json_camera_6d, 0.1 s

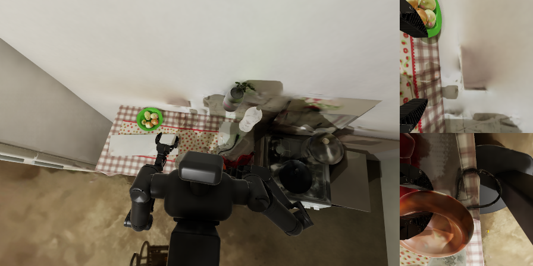R 167 282 1220, -42 19 89, -87 -34 -34, 40. L -217 4 1255, 19 -80 56, 98 21 -3, 105. Camera 1350, 1 -31 -95
{"right": {"position": [0.167, 0.282, 1.220], "rotation": [-0.237, 0.920, -0.313, -0.874, -0.342, -0.344], "gripper": 0.040}, "left": {"position": [-0.217, 0.004, 1.255], "rotation": [0.101, -0.555, -0.825, 0.976, 0.215, -0.025], "gripper": 0.105}}

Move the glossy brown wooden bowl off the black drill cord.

{"right": {"position": [0.178, 0.227, 1.230], "rotation": [-0.338, 0.892, -0.300, -0.850, -0.426, -0.310], "gripper": 0.000}, "left": {"position": [-0.217, 0.004, 1.255], "rotation": [0.101, -0.555, -0.825, 0.976, 0.215, -0.025], "gripper": 0.105}}
